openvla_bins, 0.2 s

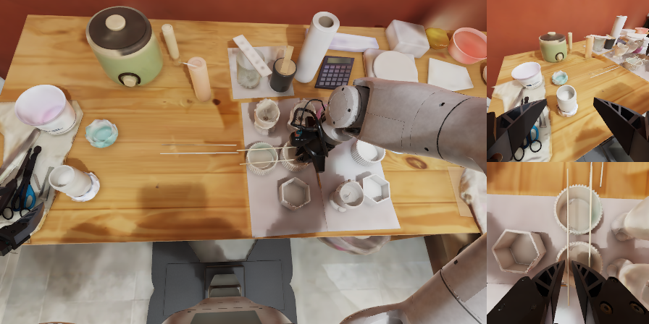R 162 -16 713, -27 35 90, -11 -94 33, 13. L -443 76 504, 26 -51 82, 92 39 -5, 90. Camera 721, 7 -34 -94

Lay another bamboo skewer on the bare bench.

127 130 135 128 128 128 37 128 128 128 128 128 128 255
